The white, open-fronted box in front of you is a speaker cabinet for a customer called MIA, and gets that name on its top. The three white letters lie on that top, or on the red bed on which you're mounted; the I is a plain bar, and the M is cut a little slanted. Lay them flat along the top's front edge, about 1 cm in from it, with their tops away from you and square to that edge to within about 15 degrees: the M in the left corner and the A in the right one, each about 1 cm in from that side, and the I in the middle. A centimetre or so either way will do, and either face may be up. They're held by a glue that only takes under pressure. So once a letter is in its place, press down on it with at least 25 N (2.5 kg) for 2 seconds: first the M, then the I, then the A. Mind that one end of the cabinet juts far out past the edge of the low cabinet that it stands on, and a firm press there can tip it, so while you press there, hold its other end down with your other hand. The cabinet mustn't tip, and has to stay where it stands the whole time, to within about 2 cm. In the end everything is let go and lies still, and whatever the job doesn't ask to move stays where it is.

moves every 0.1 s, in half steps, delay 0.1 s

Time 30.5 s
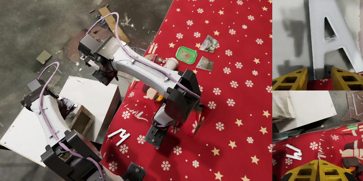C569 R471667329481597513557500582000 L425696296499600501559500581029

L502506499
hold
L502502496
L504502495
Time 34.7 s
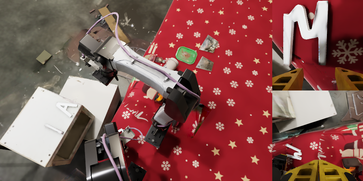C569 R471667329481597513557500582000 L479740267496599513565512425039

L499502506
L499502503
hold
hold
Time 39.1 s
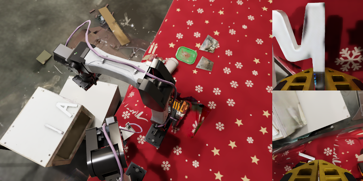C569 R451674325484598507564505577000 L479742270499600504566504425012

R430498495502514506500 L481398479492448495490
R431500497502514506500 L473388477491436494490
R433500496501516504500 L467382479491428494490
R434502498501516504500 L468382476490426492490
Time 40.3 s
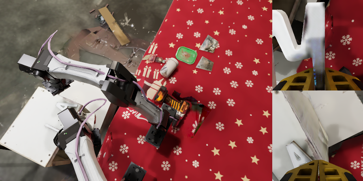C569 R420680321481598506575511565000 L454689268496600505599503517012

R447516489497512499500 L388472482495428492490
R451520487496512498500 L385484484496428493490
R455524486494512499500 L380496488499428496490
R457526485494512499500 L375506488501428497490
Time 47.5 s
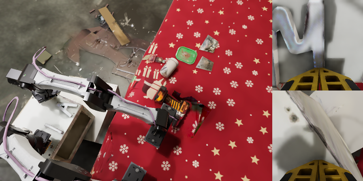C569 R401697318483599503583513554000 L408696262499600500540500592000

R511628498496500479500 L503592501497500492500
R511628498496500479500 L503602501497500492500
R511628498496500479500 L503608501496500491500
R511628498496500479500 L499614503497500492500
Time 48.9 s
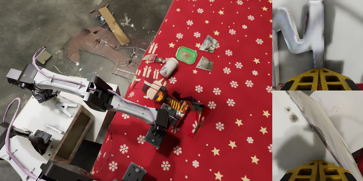C569 R401697318483599503583513554000 L408696262496600502540500592000

R511628498496500479500 L499610503496500491500
R512628500496500479500 L499610503496500491500
R512628500496500479500 L499610503496500491500
R512628500496500479500 L499612503496500491500
R511628498496500479500 L499612503496500491500
R511628498496500479500 L499612503496500491500
R511628498496500479500 L499614503496500491500
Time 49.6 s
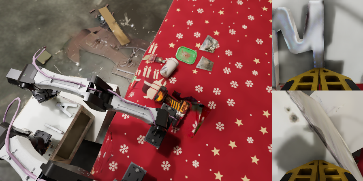C569 R401697318483599503583513554000 L408696262496600502540500592000

R511628498496500479500 L499614503496500491500
R512628500496500479500 L499614503496500491500
R512628500496500479500 L499614503496500491500
R512628500496500479500 L499616503496500491500
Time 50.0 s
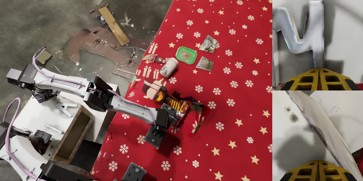C569 R401697318483599503583513554000 L408696262496600502540500592000

R511628498496500479500 L499616503496500491500
R511628498496500479500 L499616503496500491500
R511628498496500479500 L499616503496500491500
R512628500496500479500 L499616503496500491500
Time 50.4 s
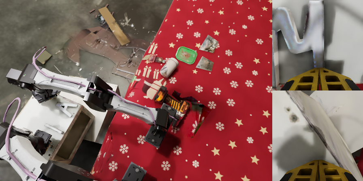C569 R401697318483599503583513554000 L408696262496600502540500592000

R511628498496500479500 L499618503496500491500
R511628498496500479500 L499618503496500491500
R511628498496500479500 L499618503496500491500
R512628500496500479500 L499618503496500491500
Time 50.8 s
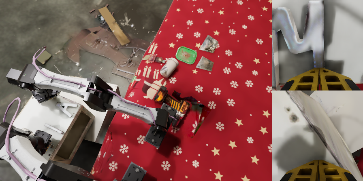C569 R401697318483599503583513554000 L408696262496600502540500592000

R511628498496500479500 L499618503496500491500
R512628500496500479500 L499618503496500491500
R511628498496500479500 L499618503496500491500
R512628500496500479500 L499618503496500491500
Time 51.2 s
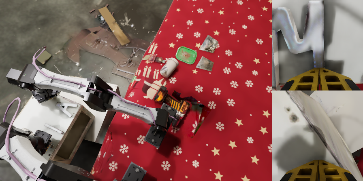C569 R401697318483599503583513554000 L408696262496600502540500592000

R511628498496500479500 L499582503496500491500
R512628500496500479500 L499546503496500491500
R511628498496500479500 L499512503496500491500
R512628500496500479500 L503484501495500489500
R511628498496500479500 L506458506497500492500
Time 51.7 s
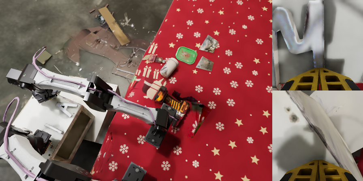C569 R401697318483599503583513554000 L408696262499600500540500592000

R511628498496500479500 L509426511
R511628498496500479500 L520410530502500503500
R511628498496500479500 L533410543505500504500
R511628498496500479500 L549436556
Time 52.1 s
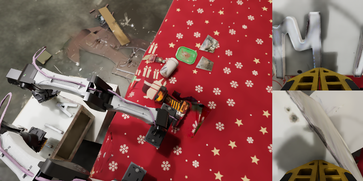C569 R401697318483599503583513554000 L406690263499600500540500592000

R511628498496500479500 L552450562505498504500
R511628498496500479500 L541470552507494507500
R511628498496500479500 L531486540508492509500
R511628498496500479500 L520492527508492509500
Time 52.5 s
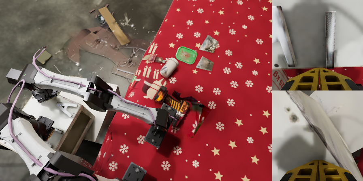C569 R401697318483599503583513554000 L414688274500600499543500590000

R511628498496500479500 L510492522509492511500
R511628498496500479500 L503484519510494512500
R511628498496500479500 L501478516510494512500
R511628498496500479500 L500470512509496511500
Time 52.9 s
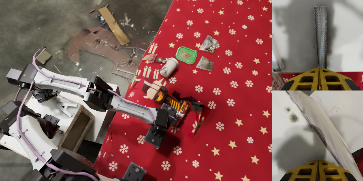C569 R401697318483599503583513554000 L416692276500600500541500591000

R511628498496500479500 L499464510509496511500
R511628498496500479500 L500462507508498509500
R511628498496500479500 L502464506508498509500
R511628498496500479500 L503464505507498507500
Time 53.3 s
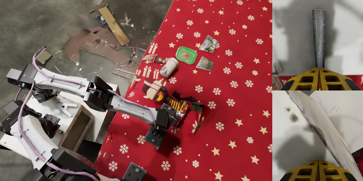C569 R401697318483599503583513554000 L416693277499600500541500591000

R511628498496500479500 L503468505507498507500
R511628498496500479500 L502480503
R511628498496500479500 L501496502
R511628498496500479500 L503506501
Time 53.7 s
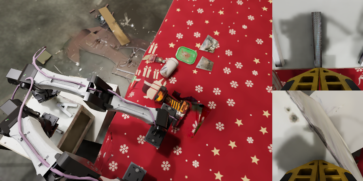C569 R401697318483599503583513554000 L416687278494600504540499592000

R511628498496500479500 L503508501
R511628498496500479500 L503506501
R511628498496500479500 L503506501
R511628498496500479500 L503506501
R511628498496500479500 L500506500
R511628498496500479500 L500506500
R511628498496500479500 L500504500
R511628498496500479500 L500504500
R511628498496500479500 L500504500
R511628498496500479500 L500504500
R511628498496500479500 L500504500
R511628498496500479500 L500504500
R511628498496500479500
R511628498496500479500
R511628498496500479500
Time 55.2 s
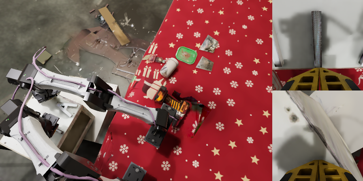C569 R401697318483599503583513554000 L416688278495600504540499592000

R511628498496500479500
R511628498496500479500
R511628498496500479500 L499510498498500497500
R511628498496500479500 L497520499497500495500
R511628498496500479500 L496526498496500493500
R511628498496500479500 L496526498494500494500
R511628498496500479500 L496512501
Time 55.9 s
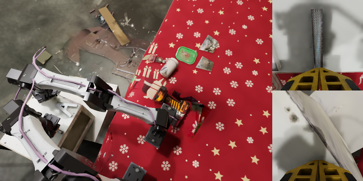C569 R401697318483599503583513554000 L416691277498600501540500592000

R511628498496500479500 L494508502499500498500
R511628498496500479500 L494506502499500498500
R511628498496500479500 L494508502
R511628498496500479500 L495510503499502498500
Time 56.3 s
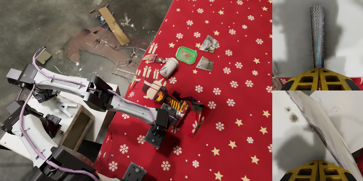C569 R401697318483599503583513554000 L416695277501600499540501592000

R511628498496500479500 L493510504499500498500
R511628498496500479500 L493514504498500497500
R511628498496500479500 L492514503
R511628498496500479500 L494514502
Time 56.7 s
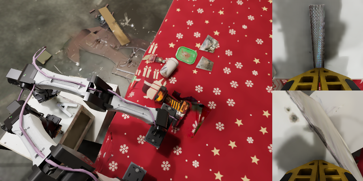C569 R401697318483599503583513554000 L417695277502600498540501592000

R511628498496500479500 L494514502
R511628498496500479500 L495514503
R511628498496500479500 L495514503
R511628498496500479500 L495514503
R511628498496500479500 L494514502
R511628498496500479500 L494514502
R511628498496500479500 L494514502
R511628498496500479500 L495530503
R511628498496500479500 L495550503
R511628498496500479500 L494566502
R511628498496500479500 L494580502
R511628498496500479500 L494592502
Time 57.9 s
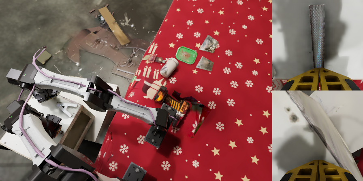C569 R401697318483599503583513554000 L417696277502600498540501592000

R511628498496500479500 L495602503
R511628498496500479500 L495610503497502495500
R511628498496500479500 L495618503497502495500
R511628498496500479500 L491622504495500496500
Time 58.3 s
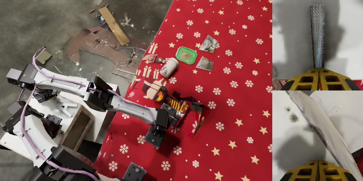C569 R401697318483599503583513554000 L417696277500600500540500592000

R511628498496500479500 L491624504495500496500
R511628498496500479500 L492620505496500493500
R511628498496500479500 L492620505496500493500
R511628498496500479500 L492620505496500493500
R511628498496500479500 L492620505496502493500
R511628498496500479500 L492622505496502493500
R511628498496500479500 L491622504494500494500
R511628498496500479500 L491622504494500494500
R511628498496500479500 L491622504496500493500
R511628498496500479500 L492624505496500493500
R511628498496500479500 L492624505496502493500
R511628498496500479500 L492624505496502493500
R511628498496500479500 L492624505496500493500
R511628498496500479500 L492624505494500494500
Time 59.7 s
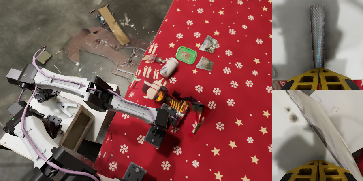C569 R401697318483599503583513554000 L417696277499600501540500592000

R511628498496500479500 L492626505494500494500
R511628498496500479500 L491626504496502493500
R511628498496500479500 L491626504496500493500
R511628498496500479500 L491626504496500493500
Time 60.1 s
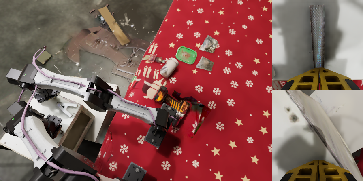C569 R401697318483599503583513554000 L417696277499600501540500592000

R511628498496500479500 L492626505496500493500
R511628498496500479500 L492626505494502494500
R511628498496500479500 L492626505494502494500
R511628498496500479500 L492626505494500494500
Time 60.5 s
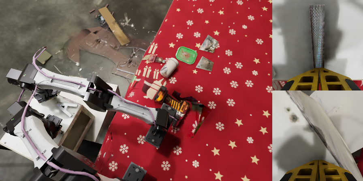C569 R401697318483599503583513554000 L417696277499600501540500592000

R511628498496500479500 L491626504496500493500
R511628498496500479500 L491626504496500493500
R511628498496500479500 L491626504496500493500
R511628498496500479500 L492626505496500493500
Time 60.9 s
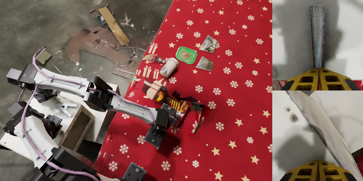C569 R401697318483599503583513554000 L417696277499600501540500592000

R511628498496500479500 L492626505496502493500
R511628498496500479500 L492626505496502493500
R511628498496500479500 L492626505496502493500
R511628498496500479500 L492626505494500494500
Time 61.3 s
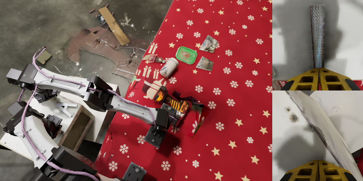C569 R401697318483599503583513554000 L417696277499600501540500592000

R511628498496500479500 L492626505494500494500
R511628498496500479500 L492626505496500493500
R511628498496500479500 L491626504496500493500
R511628498496500479500 L491586504496500493500
R511628498496500479500 L492546505496502493500
R511628498496500479500 L492508505494502494500
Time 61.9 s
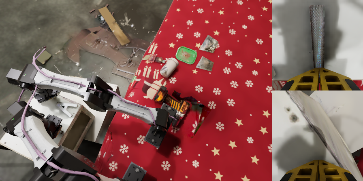C569 R401697318483599503583513554000 L417696277499600501540500592000

R511628498496500479500 L497480502493502493500
R511598498496500483500 L497448492497500499500
R511568498497500488500 L500412481502500506500
R509530499500500493500 L514394455506500513500
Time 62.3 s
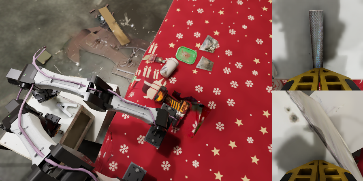C569 R401697318483599503583513554000 L416694278502600498540501592000

R509494499502500499500 L521378434509500518500
R518464495502492499500 L522386416510500522500
R528436491503482501500 L521408415509500521500
R547420484504470495500 L519440423505502518500
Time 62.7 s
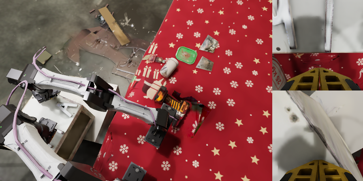C569 R401697318483598503583513554000 L418681271496600503539499592000

R563404476503460491500 L516456432503504515500
R582410468503452486500 L513460439504504517500
R597432458501446480500 L508456442506504520500
R604458454501444480500 L506456446506504520500
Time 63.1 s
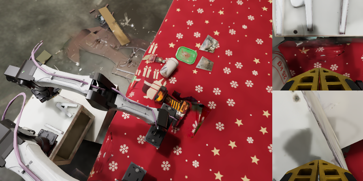C569 R407689316486599502575509565000 L422675260492600505539499592000

R595470455502444489500 L503456450506504520500
R572488465503448498500 L502462458505504518500
R547498477503454505500 L502468463504504517500
R522502486504462509500 L500472471505504516500
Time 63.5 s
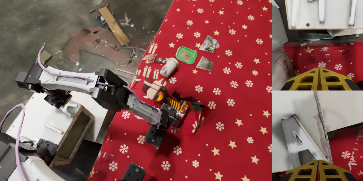C569 R426688309500600499556501583000 L424670252485599507539499592000

R514504488504468509500 L499474477504502514500
R510498489504474509500 L496476483504502514500
R508488490504480509500 L495478489503502512500
R503478493504486509500 L495480492505502511500
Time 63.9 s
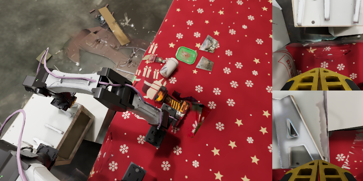C569 R429692308500600499545501589000 L425669248483598508539500592000

R501474494504490509500 L496480493504502509500
R502474496503492508500 L496482493504502509500
R507476496502492506500 L495480496504502509500
R508476495503494505500 L495480496504500509500
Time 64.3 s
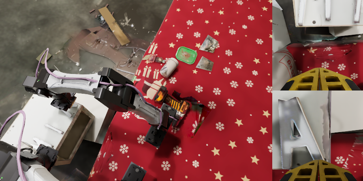C569 R428692308497600499542502591000 L425669248482598508540500592000

R508476495502494503500 L495480496504500509500
R507478496502496503500 L495482496504500509500
R503486498 L496490498502500506500
R504498499 L497496499
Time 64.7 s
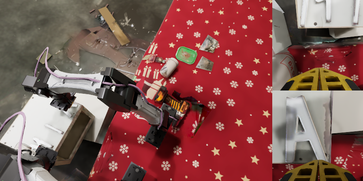C569 R428689307494600500540502592000 L425666247479597509540500592000

R506504501
R506506501
R504504499
R504504499
R503504501
R502504499
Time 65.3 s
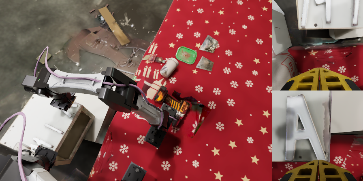C569 R429689307495600500540502592000 L425666247478597509540500592000

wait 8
R500512500499500498500
R501522502498500494500
R499530503498500494500
R497532502498500494500
R497534502497500492500
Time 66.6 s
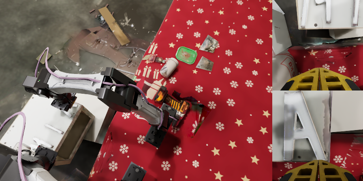C569 R429690307496600500540501592000 L424666247478597509540500592000

R497534502497500492500
R497532502498500494500
R495530503498500494500
R495524503
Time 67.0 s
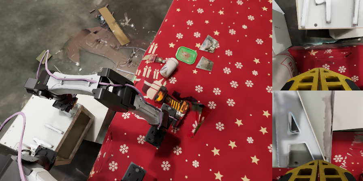C569 R430694307500600499540501592000 L424666247478597509540500592000

R495520503
R493514504
R493512504
R493512504
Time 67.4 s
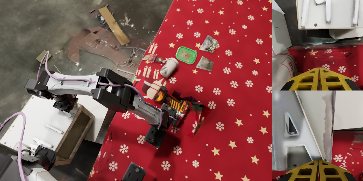C569 R430695307501600499540500592000 L424666247478597509540500592000

R492512503
R494510502
R494510502
R497510502
R497510499
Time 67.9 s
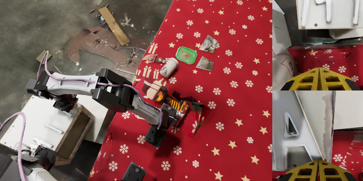C569 R430695307502600499540500592000 L424666247478597509540500592000

R497528499
R497550499
R497570499
R497584499
R497596499
R497606499
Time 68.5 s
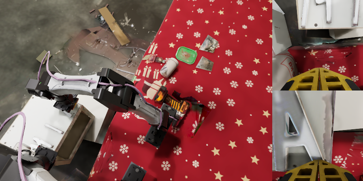C569 R430695307500600500540500592000 L424666247478597509540500592000

R497614499497500492500
R494620499497500492500
R494626499497500492500
R493630500498500494500
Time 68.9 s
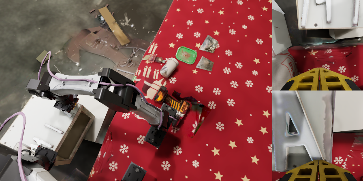C569 R430695307498600500540501592000 L424666247478597509540500592000

R493626500498500494500
R493626500498500494500
R493626500497500492500
R494626502497500492500
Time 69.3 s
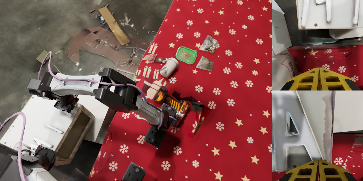C569 R430695307497600500540501592000 L424666247478597509540500592000

R494626502497500492500
R493626500497500492500
R493626500497500492500
R493626500497500492500
R493626500497500492500
R493626500497500492500
R493626500497500492500
R493626500497500492500
R493626500497500492500
R493626500497500492500
R493626500497500492500
R493626500497500492500
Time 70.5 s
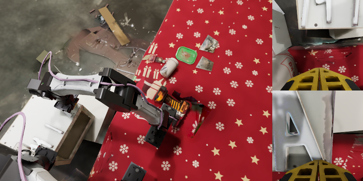C569 R430695307497600500540501592000 L424666247478597509540500592000

R493626500497500492500
R493626500497500492500
R493626500497500492500
R493626500497500492500
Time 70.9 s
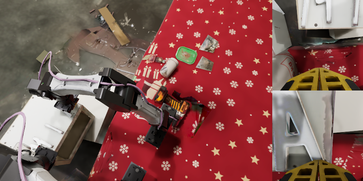C569 R430695307497600500540501592000 L424666247478597509540500592000

R493626500497500492500
R493626500497500492500
R493628500497500492500
R493628500497500492500
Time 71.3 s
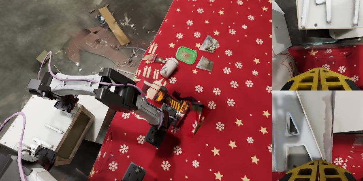C569 R430695307497600500540501592000 L424666247478597509540500592000

R493628500497500492500
R493626500497500492500
R493626500497500492500
R493628500497500492500
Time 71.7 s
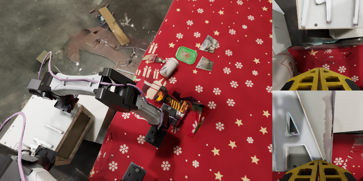C569 R430695307497600500540501592000 L424666247478597509540500592000

R493628500497500492500
R493626500497500492500
R493626500497500492500
R493626500497500492500
